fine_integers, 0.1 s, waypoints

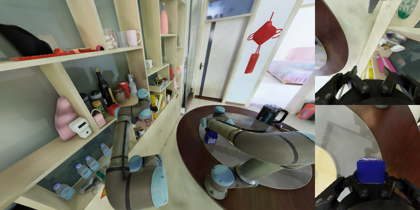R 405 -368 135, 0 0 -100, -2 100 0, 84. L 369 237 422, 48 3 -87, -2 100 2, 88. Camera -338 14 974, 82 17 -55, 16 -98 -8
40486,-36847,13542,261,-31402,-57,8394,36889,23669,42203,-119,26354,381,8759

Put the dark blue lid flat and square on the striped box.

40486,-36938,12949,225,-31389,-73,6921,36889,23670,42204,-119,26354,381,8760
